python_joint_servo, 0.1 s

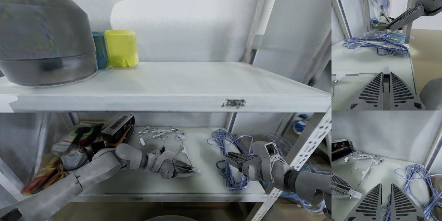R joints -88 -28 31 -151 37 -57 13, 453 -259 139, 81 29 -52, 34 -94 0, 24. L joints 32 43 42 -108 -25 25 -40, 448 -98 46, 17 -86 -49, -98 -19 0, 16. Base. Camera 34 23 617, 87 0 -50, 0 -100 0
right.servo_j([-1.538, -0.483, 0.540, -2.634, 0.642, -0.990, 0.231])
right.gripper.move(0.024)
left.servo_j([0.551, 0.746, 0.736, -1.889, -0.440, 0.433, -0.706])
left.gripper.move(0.016)
base.move(0.000, 0.000, 0.000)

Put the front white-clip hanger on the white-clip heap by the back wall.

right.gripper.move(0.026)
left.servo_j([0.532, 0.770, 0.698, -1.976, -0.483, 0.521, -0.703])
left.gripper.move(0.000)
